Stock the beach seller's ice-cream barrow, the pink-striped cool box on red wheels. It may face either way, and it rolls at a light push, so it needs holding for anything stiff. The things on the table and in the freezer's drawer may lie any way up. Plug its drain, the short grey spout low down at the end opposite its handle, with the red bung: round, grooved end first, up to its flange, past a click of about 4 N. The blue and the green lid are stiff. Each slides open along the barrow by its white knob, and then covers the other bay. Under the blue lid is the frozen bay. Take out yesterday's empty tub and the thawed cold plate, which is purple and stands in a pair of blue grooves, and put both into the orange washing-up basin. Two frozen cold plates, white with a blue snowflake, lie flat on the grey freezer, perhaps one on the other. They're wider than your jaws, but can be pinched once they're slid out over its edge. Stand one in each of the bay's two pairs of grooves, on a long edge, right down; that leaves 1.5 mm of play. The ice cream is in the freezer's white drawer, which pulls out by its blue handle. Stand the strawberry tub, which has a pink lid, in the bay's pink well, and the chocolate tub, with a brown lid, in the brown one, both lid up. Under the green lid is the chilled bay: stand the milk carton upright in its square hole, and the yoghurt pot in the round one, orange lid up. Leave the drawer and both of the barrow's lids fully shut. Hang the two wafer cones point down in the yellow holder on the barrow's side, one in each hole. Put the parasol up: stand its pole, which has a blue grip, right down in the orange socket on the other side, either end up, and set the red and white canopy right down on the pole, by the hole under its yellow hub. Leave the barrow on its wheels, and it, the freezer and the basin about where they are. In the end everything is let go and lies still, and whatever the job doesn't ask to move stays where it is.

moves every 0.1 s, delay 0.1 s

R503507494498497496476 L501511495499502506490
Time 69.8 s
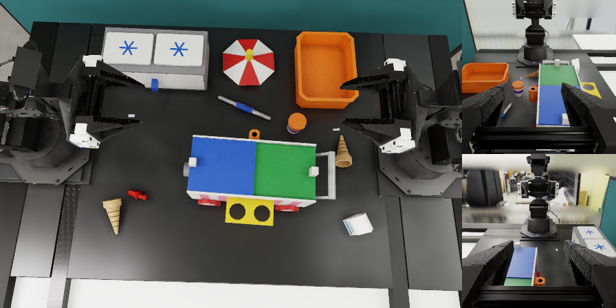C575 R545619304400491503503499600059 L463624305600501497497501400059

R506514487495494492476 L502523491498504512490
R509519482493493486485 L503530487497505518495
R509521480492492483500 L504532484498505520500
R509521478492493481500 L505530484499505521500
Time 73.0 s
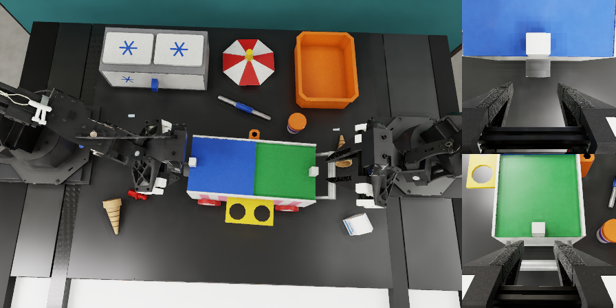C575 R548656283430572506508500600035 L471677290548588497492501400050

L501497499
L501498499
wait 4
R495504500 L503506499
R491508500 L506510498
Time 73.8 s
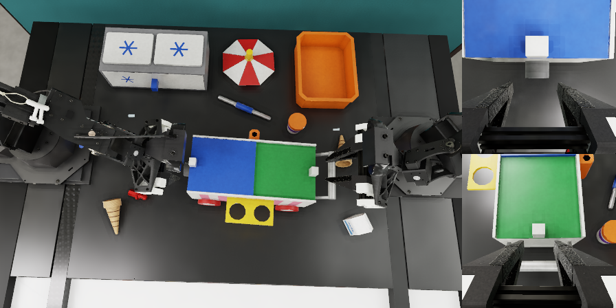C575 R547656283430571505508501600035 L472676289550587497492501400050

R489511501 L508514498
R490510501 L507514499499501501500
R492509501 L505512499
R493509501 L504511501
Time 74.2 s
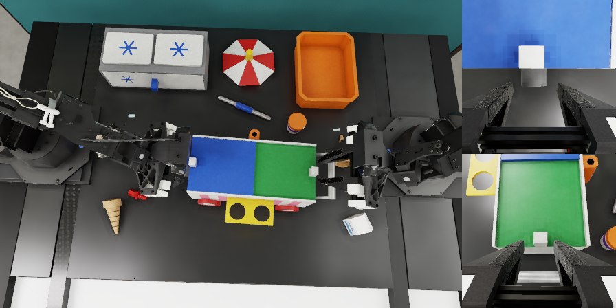C575 R544659283430571505508501600035 L474679288550587495491500400050

R494508502 L505511503
R494508502 L505511503
R495509502 L505510503
R497507502 L503508504
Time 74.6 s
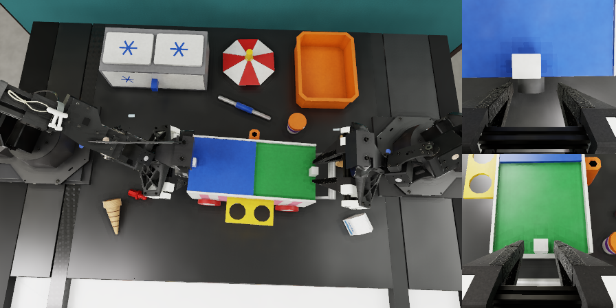C575 R541660283429571505508501600035 L475682288550587495490500400050

R499505502 L501505504
R500504502501501499465 L500504504501498501460
R501504502501501499465 L500504504501498501460
R501503502501500499479 L500504503501499501463
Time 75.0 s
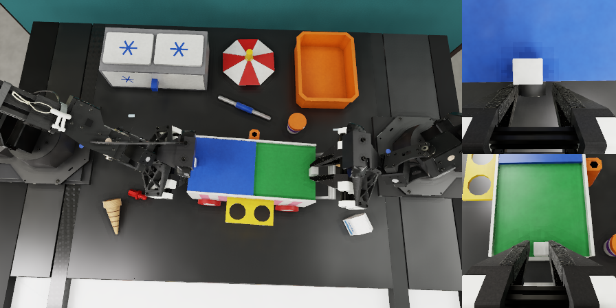C575 R541661284429571505508501600016 L476682288550587496491500400030

R501503501501500499486 L500504501500500501471
R501503501501500499486 L499504501500500501471
R501503500501500499486 L499504501500500501471
R501503501 L499504501
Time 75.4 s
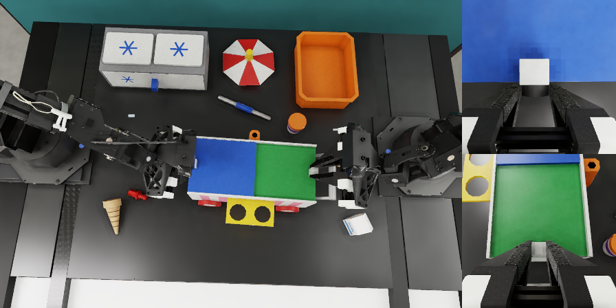C575 R541661284429571505508501600016 L476682288550587496491500400030

R501502501 L498503501
R501502500 L498503502
R501502501 L498503501
R501502501 L498503501
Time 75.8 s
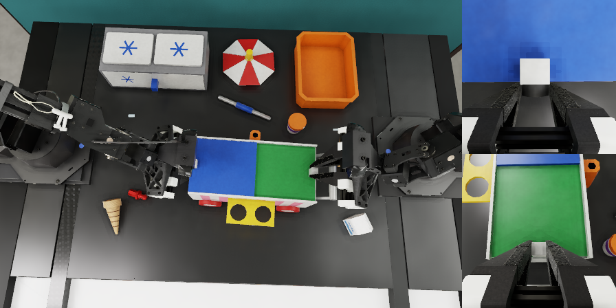C575 R541661284429571505508501600016 L476682288550586496491500400030

R501502500 L498503502
R501502500 L498503502
R501502500 L498503501
R501502501 L498503501
R501502501 L498503501
R501502501 L498503501
R501502501 L498503501
R501502501 L498503501
R490502501 L498503501
R479502502 L498503501
R469503503 L498503501
R464502503 L498503501
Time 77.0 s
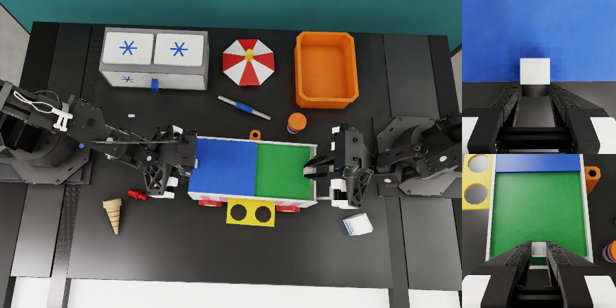C575 R533661284429571506508500600016 L476682288550586495491500400030

R462501503 L498503501
R464502504 L498503501
R476502503 L498503501
R480502502 L498503501
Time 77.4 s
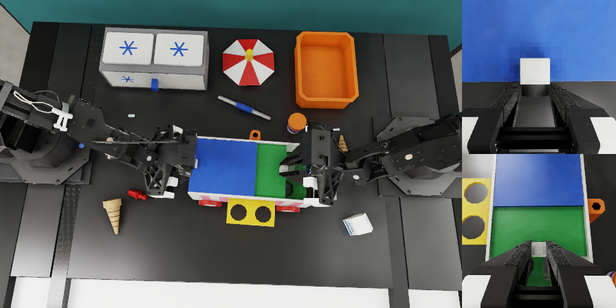C575 R522661285429571506508499600016 L476682288550586495491500400030

R481502502 L498503501
R481502503 L498503501
R484501502 L498503501
R491502502 L498503501
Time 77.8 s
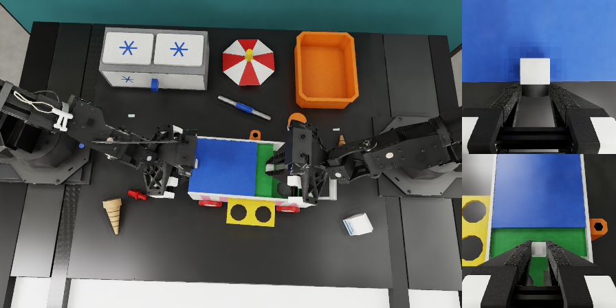C575 R516661285429571506508499600016 L476682288550586495491500400030

R493502502 L498503501
R493502502 L497504501
R492502502 L498503501
R493503502 L498503501
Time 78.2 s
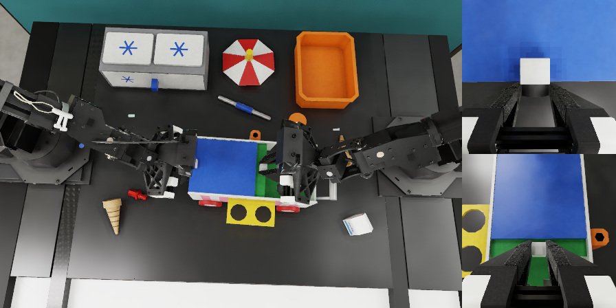C575 R514661285429571506508499600016 L476682288550586495491500400030

R493502502 L497503501
R493502502 L497503501
R494502503 L497504501
R495502502 L499503501
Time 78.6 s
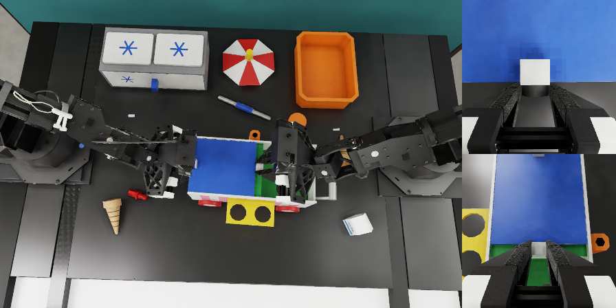C575 R512661285430571506508499600016 L476682288550587496492500400030

R496502502 L499503501
R496502502 L500503501
R496502502 L500503501
R496502502 L500503501
R496502502 L500502501
R496502502 L500502501
R496502502 L500503501
R496502502 L499503501
R496502502 L500503501
R497502502 L499503501
R496502502 L500503501
R496502502499501500520 L500503501500500500521
R497502502499501500520 L500503501500500500521
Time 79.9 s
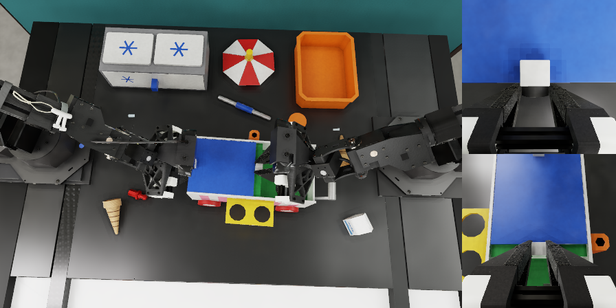C575 R512663286431572506508499600025 L476683288549587496492500400039

R497500502499500501516 L499502501500500500517
R498494500
R499495498 L498500502
R499495499 L498501502
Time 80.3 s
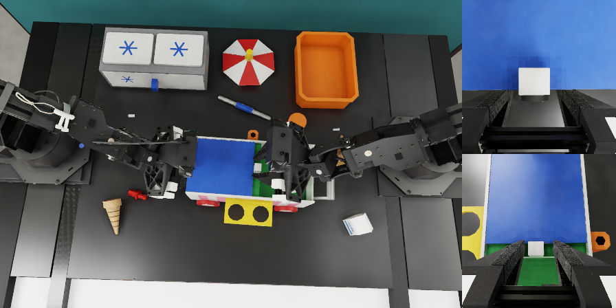C575 R511663286431572506508500600034 L476683288549587496492500400049

R499495500
R499495500
R500496500
R500496500
R500497500
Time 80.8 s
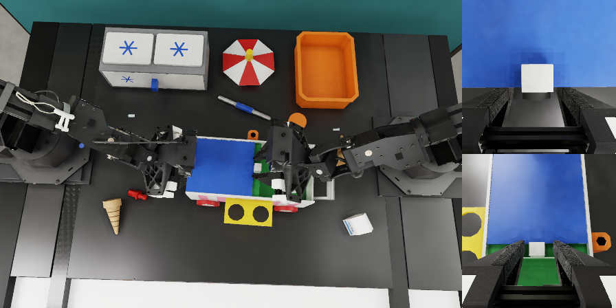C575 R511662286430572505508500600034 L475684289549587496492500400049

L501498499
hold
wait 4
R509491499 L494489500
R519481499 L487478501
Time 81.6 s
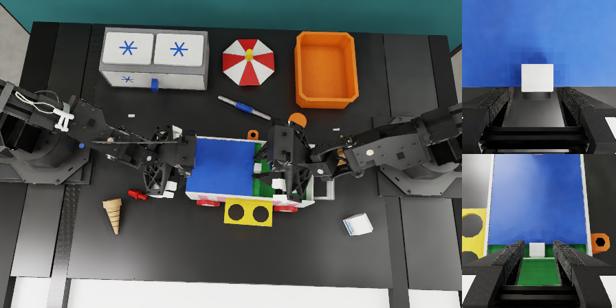C575 R513660286430571506508500600034 L475681289550587496492500400049

R524478499500499498500 L483468503499500496500
R525481498500497496500 L479466504499500494500
R518489498500497496500 L484476503499501494500
R517493502500496494500 L485476505499501493500
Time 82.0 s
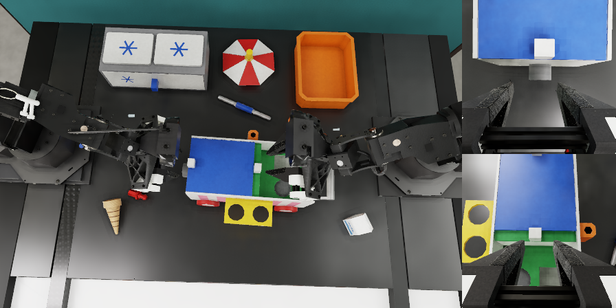C575 R519653286431572504505499600034 L470670291555583495493499400049

R517495507501495492500 L484474509499501493500
R514495509500496493500 L485476509499501493500
R514494515500496492523 L486475514499499493500
R516492519500494492523 L484474516499499492500
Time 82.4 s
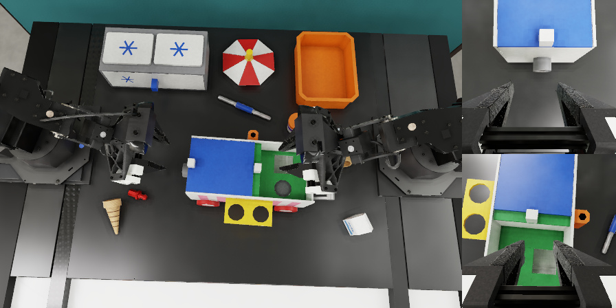C575 R526651290438579500494496600049 L464659294565576493491498400049

R513493517499496493513 L488479513499499493500
R515495521499496493500 L488480513499498493500
R518497526500494492500 L487479514500498493500
R513498522499496493500 L490483511500499494500
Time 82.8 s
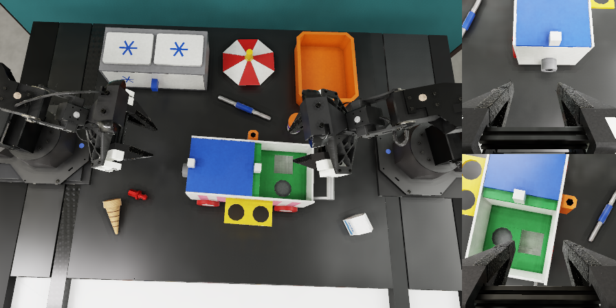C575 R532649296445583497486495599056 L460651298572569493492498400049

R514502525499496493500 L492488511501499496500
R515505526500493492500 L492489511501499497500
R515505527500494492500 L493489510501498497500
R514511528499495491500 L495492508500498497500
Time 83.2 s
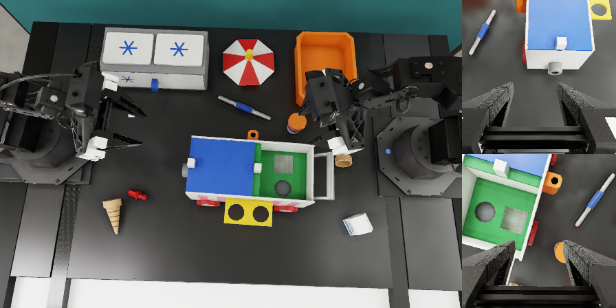C575 R538650306453588494478495597056 L457644302577563495494499400049

R513516528500493490500 L496493506501499498500
R513521530500493489500 L496494507501499498500
R511528526500493489500 L497497506
R507533521500493489500 L499499505500499500500
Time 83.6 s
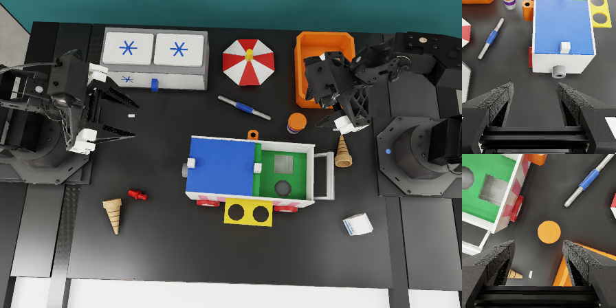C575 R543656316463592492468496595056 L455640304581559496495500400049

R505533515499493490500 L500501503
R504533508498495491500 L501501503500499501500
R503530504498496492500 L501502502
R501527500498497494500 L501502502501499501500
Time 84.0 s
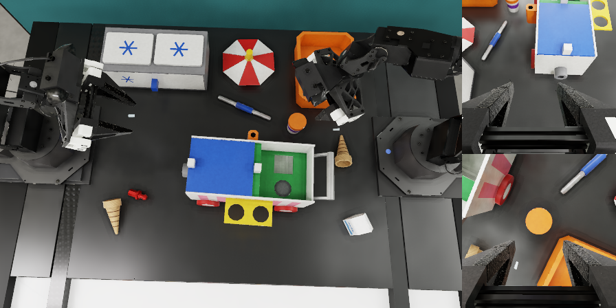C575 R544665321472596490459498591056 L454639305582558497496500400049

R501523499499498494500 L502502502
R502516499499499496500 L502503501
R502515498498499496500 L502503500
R501514497498500497500 L502503500499500501500
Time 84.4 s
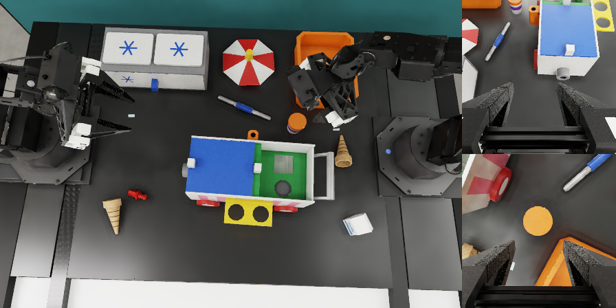C575 R544669322475596490457498590056 L454639305582557498496501400049

R500515496498500497500 L503503500
R500515496498500497500 L503504501
R500516496498499497500 L503504500
R500515495498499498500 L503504500
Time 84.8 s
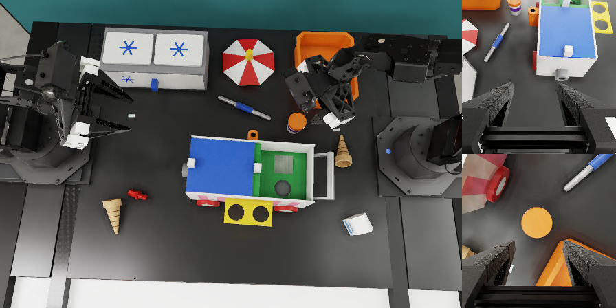C575 R543672322475596490457499590056 L454638305582557497497500400049

R500511495 L502504500
R501508495 L501502500
R502507495498500497500
R502507495498500497500
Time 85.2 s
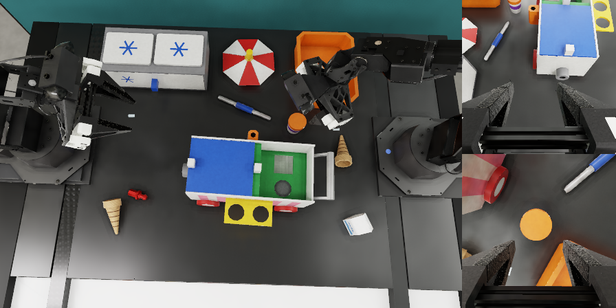C575 R543673322475596490457498590056 L454639305582558497497500400049

R502507494498500497500
R501505495
R501503497
R501501499
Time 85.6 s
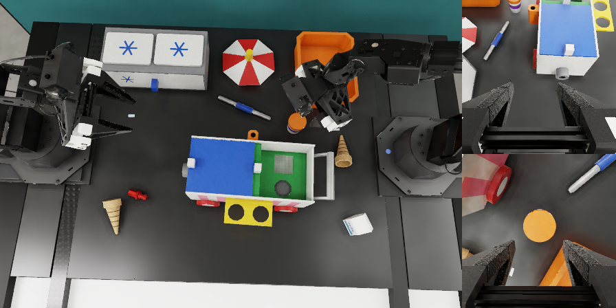C575 R543674321477597488457501590056 L454639305581558497497500400049

hold
hold
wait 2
R499510499
R497518498
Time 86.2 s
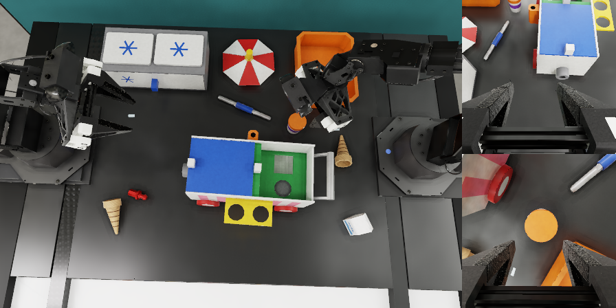C575 R543676320478597488458502591056 L454639305581558497497500400049

R498518498
R497515498
R497514498
R497513498
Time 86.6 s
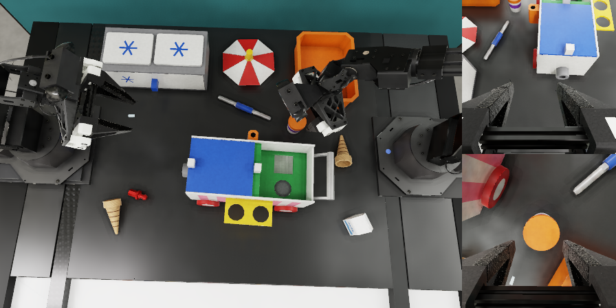C575 R543682320478597488458502591056 L454639305581558497497500400049

R497510498
R498509498
R498506499
R497506499
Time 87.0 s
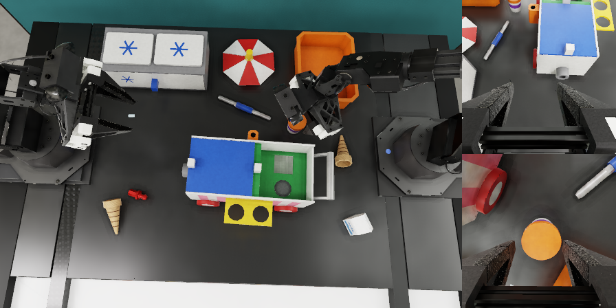C575 R542685319478597488458502591056 L454639305581558497497500400049

R497506499
R496506499
R497503499
R498501499
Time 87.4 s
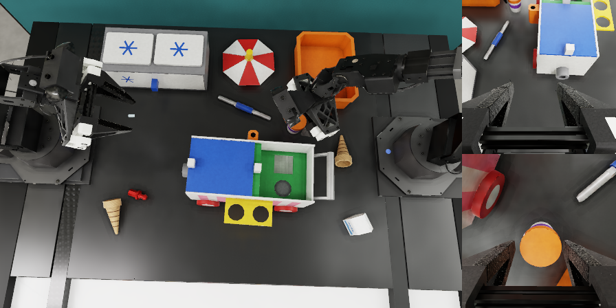C575 R541687319478597488458502591056 L454639305581558497497500400049

hold
hold
R499500500501498501460
R500500500501499501460
